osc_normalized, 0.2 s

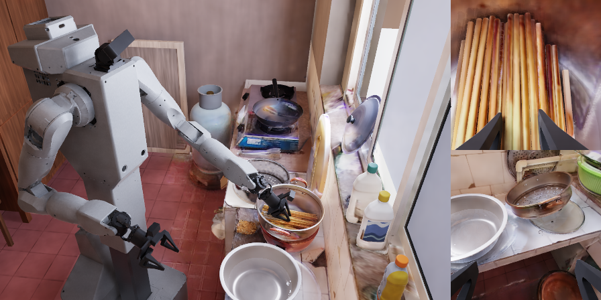R 451 -247 285, 93 1 -36, 2 -100 2, 89. L 707 284 133, 69 12 -71, 18 -98 0, 32. Base. Head 18 54. Camera 1036 -970 1358, -37 74 -56, 89 45 0

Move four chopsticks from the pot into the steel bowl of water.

[0.000, 0.000, 0.000, 0.000, 0.000, 0.000, -0.98, 0.010, 0.006, -0.013, 0.000, 0.000, 0.000, 0.30, 0.000, 0.000, 0.000, 0.000, 0.000]
